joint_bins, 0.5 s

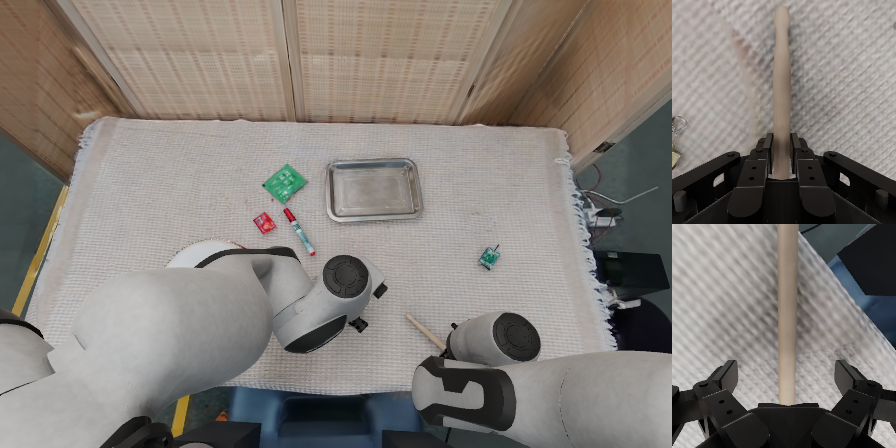R joints -10 6 2 -174 -3 180 80, 282 -282 18, 0 0 -100, -77 64 0, 85. L joints -10 18 -25 -145 20 161 -55, 349 -37 38, -1 -2 -100, -68 -73 2, 15. Camera 219 -14 889, 38 1 -92, 5 -100 2

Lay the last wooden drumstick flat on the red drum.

128 128 128 128 128 128 128 255 136 59 120 112 50 87 250 0
